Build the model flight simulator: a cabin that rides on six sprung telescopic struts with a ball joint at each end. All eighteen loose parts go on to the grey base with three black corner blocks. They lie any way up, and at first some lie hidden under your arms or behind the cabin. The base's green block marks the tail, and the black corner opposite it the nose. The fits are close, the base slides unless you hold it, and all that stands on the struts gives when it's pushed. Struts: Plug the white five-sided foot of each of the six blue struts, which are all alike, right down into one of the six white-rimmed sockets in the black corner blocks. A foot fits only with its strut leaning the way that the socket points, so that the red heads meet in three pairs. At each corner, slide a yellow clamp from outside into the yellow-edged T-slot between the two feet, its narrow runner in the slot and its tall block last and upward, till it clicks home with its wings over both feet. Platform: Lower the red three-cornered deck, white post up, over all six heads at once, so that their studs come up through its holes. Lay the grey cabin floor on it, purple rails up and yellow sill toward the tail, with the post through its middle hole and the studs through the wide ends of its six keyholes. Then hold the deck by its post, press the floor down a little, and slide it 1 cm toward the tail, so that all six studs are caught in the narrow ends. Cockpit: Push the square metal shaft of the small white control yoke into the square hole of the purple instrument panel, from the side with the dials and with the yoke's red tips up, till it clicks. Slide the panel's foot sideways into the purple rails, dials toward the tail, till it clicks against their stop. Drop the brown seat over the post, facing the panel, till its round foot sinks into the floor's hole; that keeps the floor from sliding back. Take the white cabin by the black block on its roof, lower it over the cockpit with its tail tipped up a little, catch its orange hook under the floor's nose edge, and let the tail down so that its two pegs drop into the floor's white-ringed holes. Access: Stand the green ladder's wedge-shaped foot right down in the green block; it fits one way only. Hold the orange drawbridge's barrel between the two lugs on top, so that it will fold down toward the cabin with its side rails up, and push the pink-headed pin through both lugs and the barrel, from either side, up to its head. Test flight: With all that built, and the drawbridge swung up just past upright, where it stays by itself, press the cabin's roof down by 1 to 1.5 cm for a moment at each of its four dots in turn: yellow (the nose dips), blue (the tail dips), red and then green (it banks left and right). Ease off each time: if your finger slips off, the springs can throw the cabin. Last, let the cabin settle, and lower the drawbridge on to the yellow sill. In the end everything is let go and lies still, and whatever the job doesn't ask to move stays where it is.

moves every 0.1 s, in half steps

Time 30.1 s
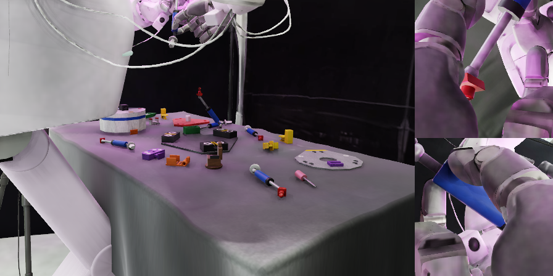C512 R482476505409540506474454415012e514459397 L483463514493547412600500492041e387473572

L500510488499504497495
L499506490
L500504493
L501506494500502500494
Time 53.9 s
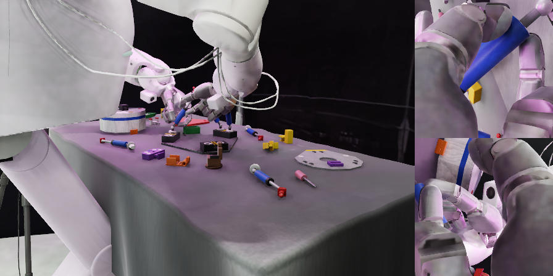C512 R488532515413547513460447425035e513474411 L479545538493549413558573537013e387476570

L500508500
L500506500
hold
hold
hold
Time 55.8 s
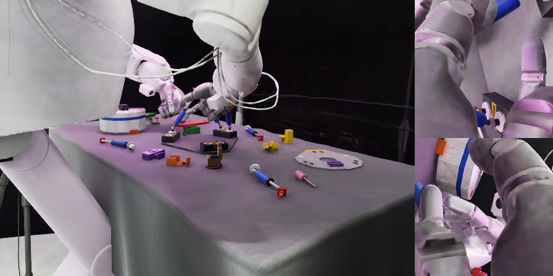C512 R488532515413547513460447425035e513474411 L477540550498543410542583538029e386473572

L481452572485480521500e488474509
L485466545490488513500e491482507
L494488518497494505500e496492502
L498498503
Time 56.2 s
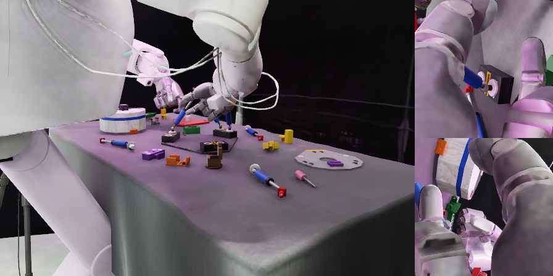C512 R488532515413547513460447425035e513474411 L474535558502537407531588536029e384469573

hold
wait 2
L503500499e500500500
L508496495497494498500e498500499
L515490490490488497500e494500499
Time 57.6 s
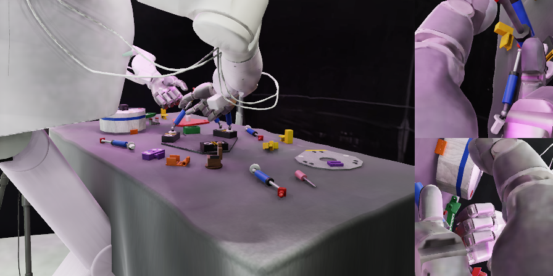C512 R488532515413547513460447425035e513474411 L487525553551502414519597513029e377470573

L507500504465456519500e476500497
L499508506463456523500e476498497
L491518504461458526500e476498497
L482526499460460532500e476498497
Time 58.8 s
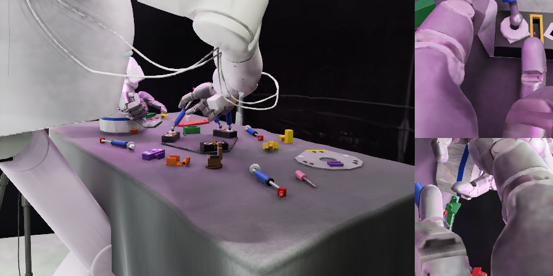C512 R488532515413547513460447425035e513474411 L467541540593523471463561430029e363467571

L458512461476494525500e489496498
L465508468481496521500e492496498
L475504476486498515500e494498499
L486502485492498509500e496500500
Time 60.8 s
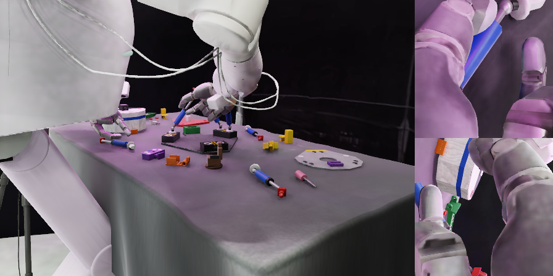C512 R488532515413547513460447425035e513474411 L443550515578547458454497411031e363467571

L501512498498500499507
L499514497
L501512498
L501510498
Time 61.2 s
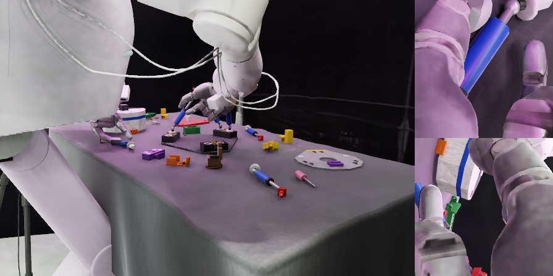C512 R488532515413547513460447425035e513474411 L443553514578546458454496411035e365469571

L500508500e515494506
L500506500499500502495e515492506
L503504502500498500495
L498508499
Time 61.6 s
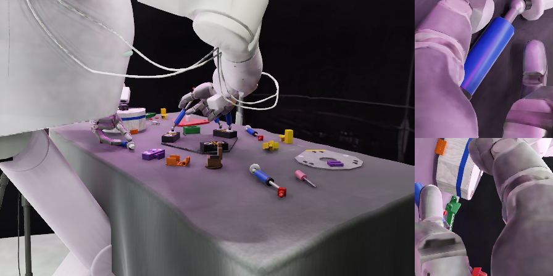C512 R488532515413547513460447425035e513474411 L443554514578546458455496411033e366468571

L498508499
L500508500
L500508500e514496504
L498508499e516494505
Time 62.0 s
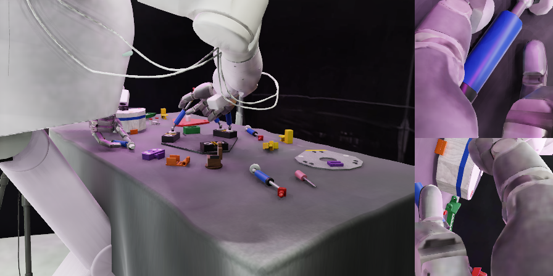C512 R488532515413547513460447425035e513474411 L442556514578547458455496411033e368468572

L502506501
L503504499500500500490
L504504498500500500490
L503504499500500500488
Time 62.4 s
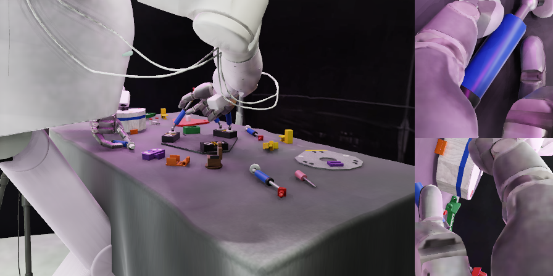C512 R488532515413547513460447425035e513474411 L443557514578547458455496411019e370468572

L502504501500500500492
L500502500500500500485
L500500500500500500487e511492504
L500500500500500500489e511492504
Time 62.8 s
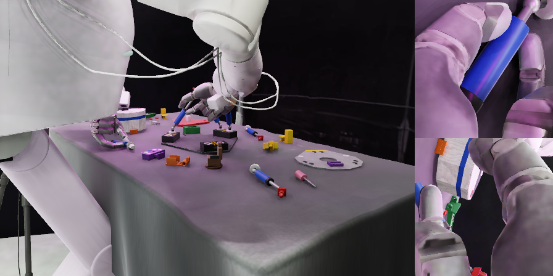C512 R488532515413547513460447425035e513474411 L443557514578547458455496411014e371468572

L502500501500502500489
L500500500500500500489
hold
hold
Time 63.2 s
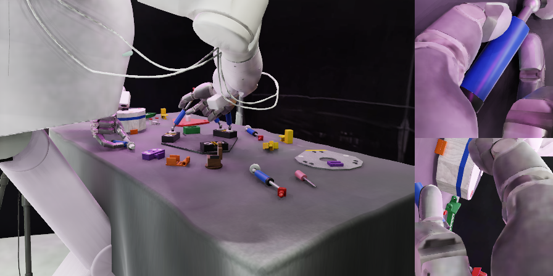C512 R488532515413547513460447425035e513474411 L443557514578547458455496411014e371468572

hold
hold
hold
hold
R515504495500502504500e499504495
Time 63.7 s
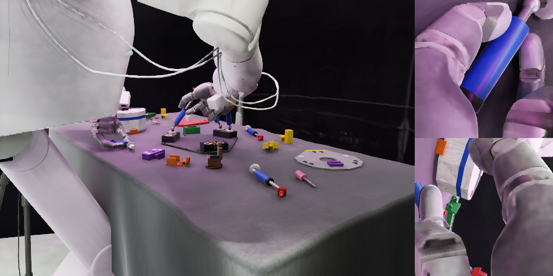C512 R488532515413547514460447425035e512475411 L443557514578547458455496411014e371468572

R553516473500510516500e491516483
R595528442499518530500e483528469
R619536412498524538500e477534463
R618532395500530539500e477532461
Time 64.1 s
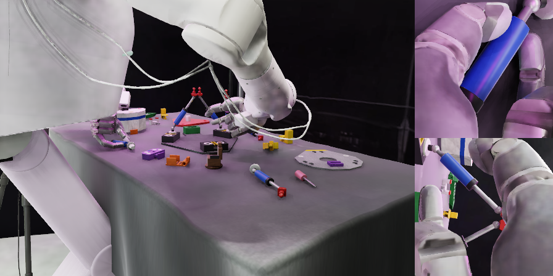C512 R510537501407525527463438431035e509480406 L443557514578547458455496411014e371468572

R596524396501528533500e477524463
R559514428501518522500e485516477
R520504474501508510500e495506492
hold
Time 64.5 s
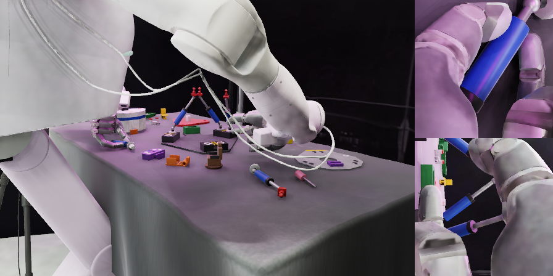C512 R520540489408512538464433435035e506483401 L443557514578547458455496411014e371468572

hold
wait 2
L504498500502504497490e504500500
L520494502509510489490e511498502
L540486503519518479490e521498503
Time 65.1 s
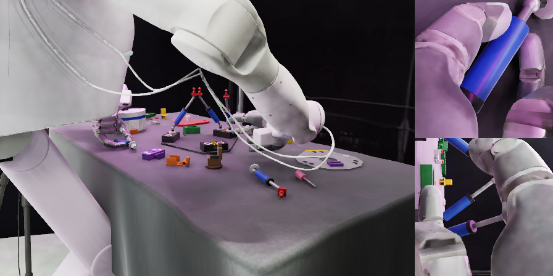C512 R520540489408512538464433435035e506483401 L446556514578544456450503414014e373467573

L559476502527526470490e532494505
L575468503532532461490e541492506
L589458503537536452490e548488505
L598444500540540447490e551484504
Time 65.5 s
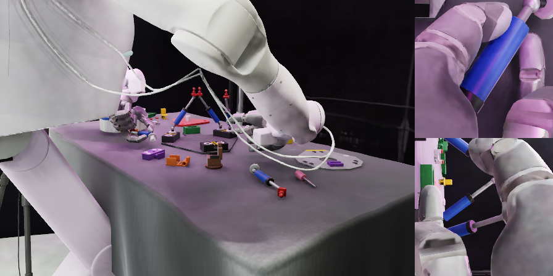C512 R520540489408512538464433435035e506483401 L463548515578532446438543435014e382465574

L603434495542542444490e554480504
L604424489545540440490e555476502
L598416484545540440490e554472499
L589414478541538443490e550470497
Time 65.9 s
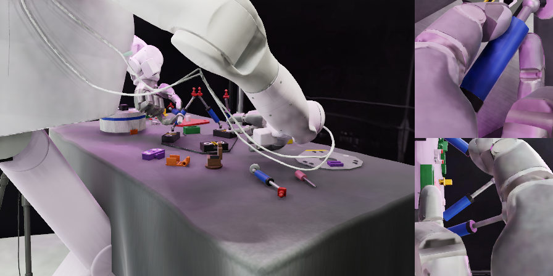C512 R520540489408512538464433435035e506483401 L485531512570518431453585475014e394460574

L578414474536536447490e547470495
L564420470532532454490e541472494
L551432472527526462490e534476494
L534450478521518473490e524482495
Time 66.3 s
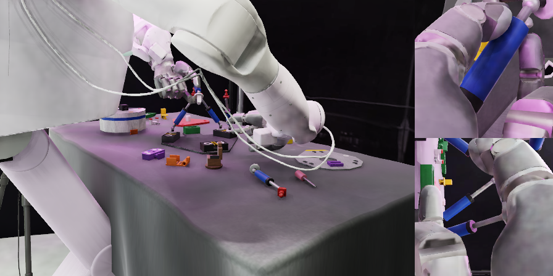C512 R520540489408512538464433435035e506483401 L498516507559515420481598504013e401454573

L519472488512510484490e513490498
L508490495503504495490e505496499
hold
hold
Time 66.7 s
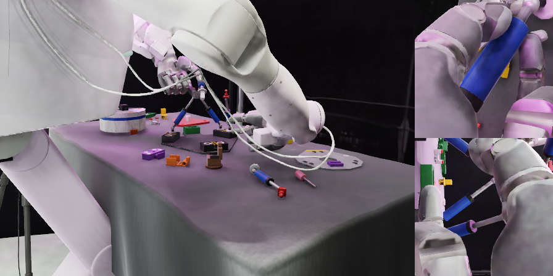C512 R520540489408512538464433435035e506483401 L500513505557514419486599507013e404453572

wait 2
L504514498510504499490e514498496
L518550492532516498490e550492483
L534586490556528496490e589486464
L544596493571536491490e609480446
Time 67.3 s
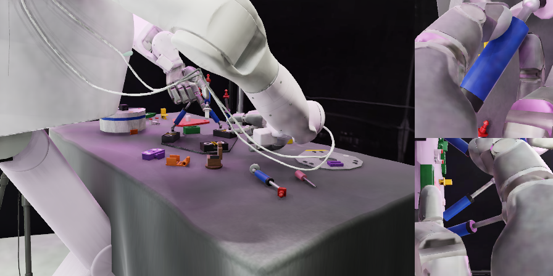C512 R520540489408512538464433435035e506483401 L505527505545539420492591540013e416451567

L553582501576540485490e606476435
L554556504567536484490e586480437
L537528501542522488490e551486456
L513508498515508495490e519494483
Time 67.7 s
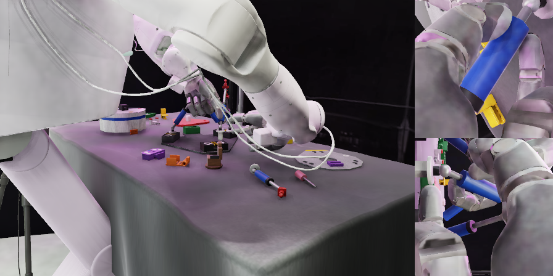C512 R520540489408512538464433435035e506483401 L514537505535565432512568572013e432447556

hold
hold
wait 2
L501500503502496501490
L500500504503492502490
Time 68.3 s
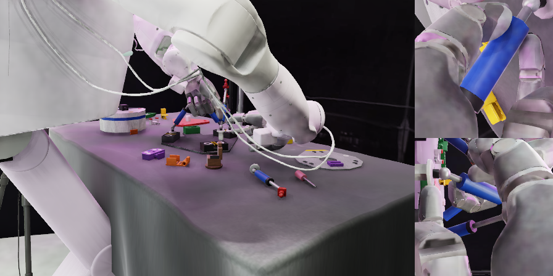C512 R520540489408512538464433435035e506483401 L514537506535566434511567573013e432447556

L499500502503494502490
Le508486491
Le507488492
hold
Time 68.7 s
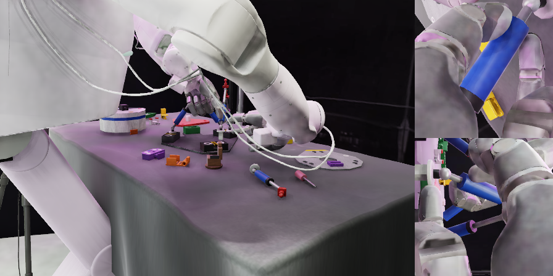C512 R520540489408512538464433435035e506483401 L514537506536567435509566574013e433445555

hold
hold
L498504499
L499508497
L501510498
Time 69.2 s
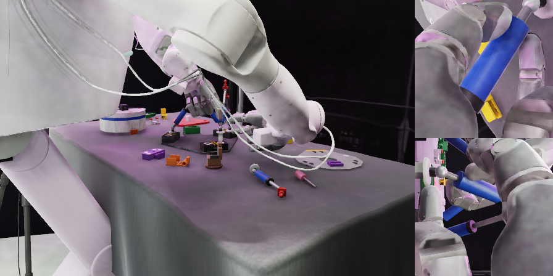C512 R520540489408512538464433435035e506483401 L514538506536567435509566574013e434446554

L500508500e512490488
L500508500e513486487
L502508501
L500510500
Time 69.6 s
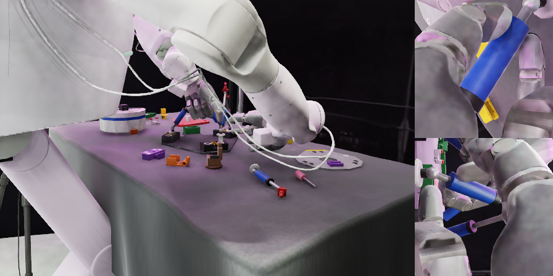C512 R520540489408512538464433435035e506483401 L514540506536567436509566574013e435445553

L500510500
L500510500
L500508500
L500508500e507494492
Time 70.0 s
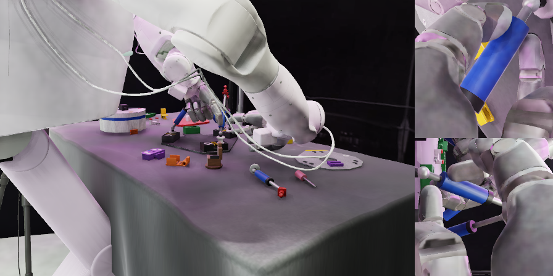C512 R520540489408512538464433435035e506483401 L514542506536567436509566574013e435446552

L500508500e508494491
hold
L500504500
L500506500
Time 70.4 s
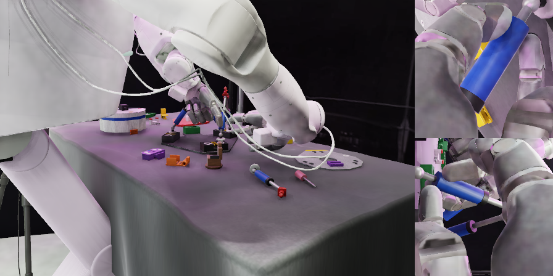C512 R520540489408512538464433435035e506483401 L514543506536567436509566574013e436446551

L500508500
L500508500
L500508500
L500508500
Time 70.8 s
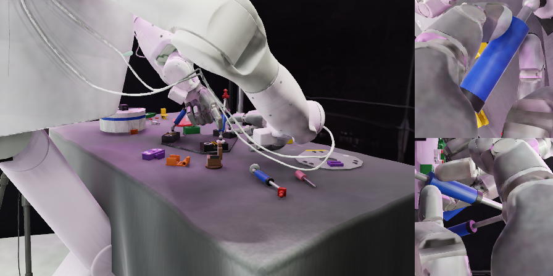C512 R520540489408512538464433435035e506483401 L514545506536567436509566574013e437447551

L500508500
hold
hold
hold
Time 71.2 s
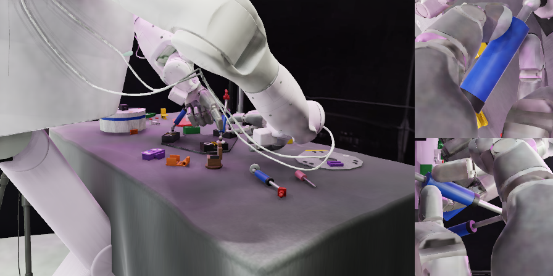C512 R520540489408512538464433435035e506483401 L514545506537567435509566574013e437448551

hold
L498500499500500500514
L498500499500500500509
L500502500500500500516
L499500502500500500513
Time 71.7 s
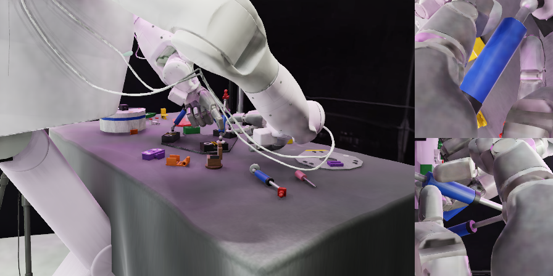C512 R520540489408512538464433435035e506483401 L514546506536567436509566574026e437448551

L499498502500500500506
L500496504
L499496502
L499498502
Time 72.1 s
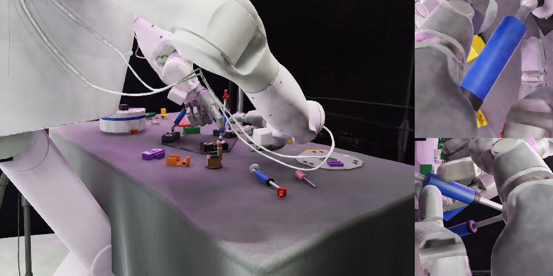C512 R520540489408512538464433435035e506483401 L513545506536567435509567574029e437447551

hold
hold
L478502506501498503500e485504517
L441500517503492506500e458512543
L440494518506490506500e455512545
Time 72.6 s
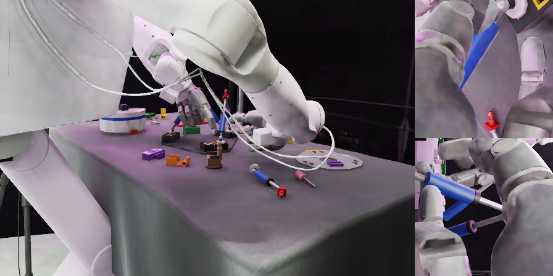C512 R520540489408512538464433435035e506483401 L506545508536570438505565576029e432449556

L473494510e476506521
L496498502
hold
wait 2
R548490533500510484500e507496520
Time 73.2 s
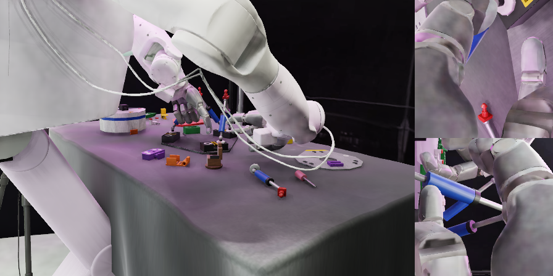C512 R522540490409515540461434436035e507482403 L504545509537570439503564576029e429449558

R654456600506536455500e522486564
R724410639510556441500e529472596
R675408605509546457500e521472578
R566456541505518484500e508488533
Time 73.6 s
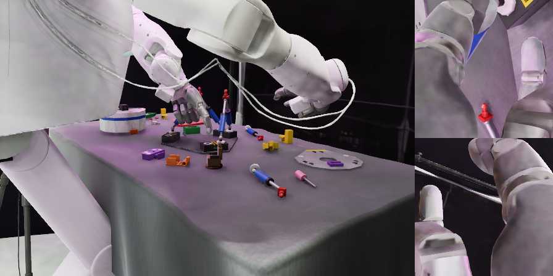C512 R558525512435538566425456451035e511478417 L504545509537570439503564576029e429449558

R509494505
hold
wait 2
R497514510495500497500e499502509
R488550532483500485500e496506526
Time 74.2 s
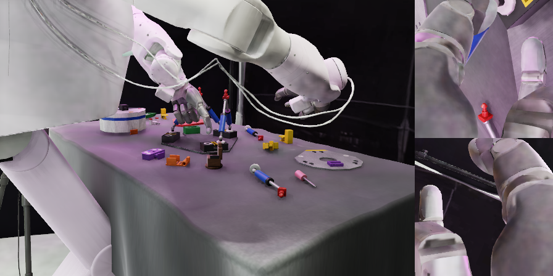C512 R558528514437543565423457453035e511478419 L504545509537570439503564576029e429449558

R474584559471498471500e493512547
R467600580464498458500e487516562
R466594594465498449500e482516573
R464572600473498444500e478514577
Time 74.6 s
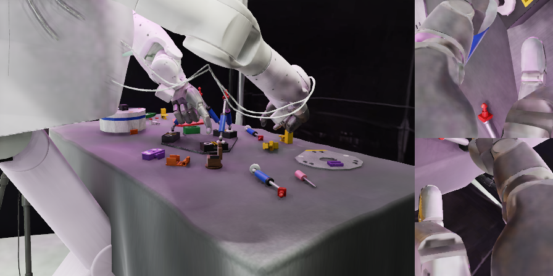C512 R552549532458577549411475462035e508481433 L504545509537570439503564576029e429449558

R464542600483498441500e473510573
R466518594492496447500e474508564
R468500578498496460500e477504551
R478494550500498477500e484502530
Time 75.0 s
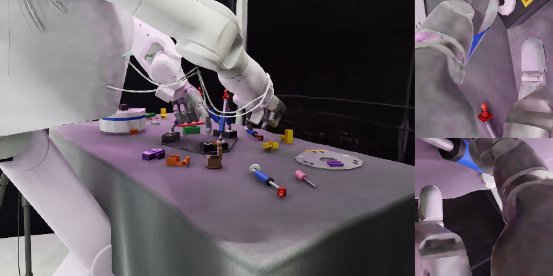C512 R546552549487589543408505461035e503483445 L504545509537570439503564576029e429449558

R492496518501498491500e494500510
hold
hold
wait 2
R501504503
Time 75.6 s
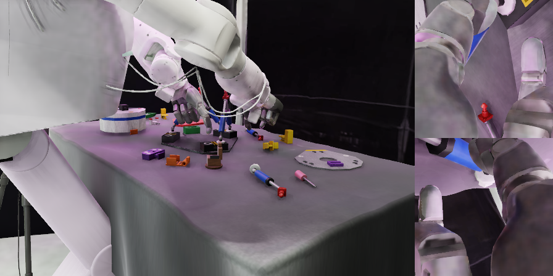C512 R545552551489589543408508460035e502483446 L504545509537570439503564576029e429449558

R500510504
R496510507499502502500
R496510507
R496508507
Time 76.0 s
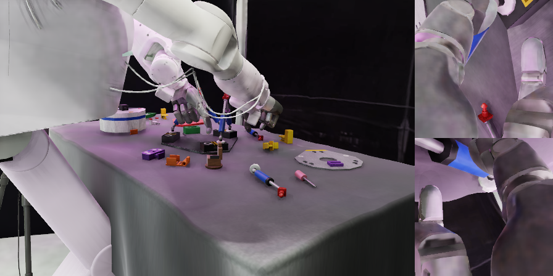C512 R545554552489590543408507461035e500484449 L504545509537570439503564576029e429449558

R495508504
R498506503
R498504503
R498506503
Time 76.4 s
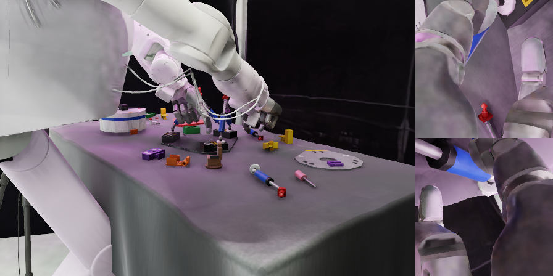C512 R545555553489589543408507461035e499484450 L504545509537570439503564576029e429449558

R498508503
R495506504
R495506504
R498506503
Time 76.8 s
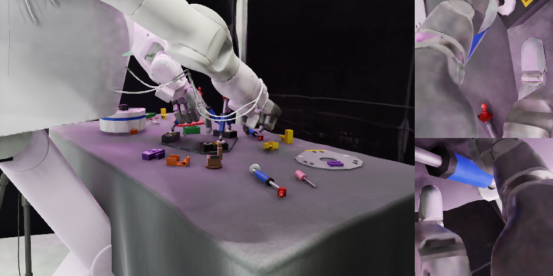C512 R544557553489589543408507461035e498484452 L504545509537570439503564576029e429449558

R497506505
R498504503
R496504502500500500486
R499506502500500500486
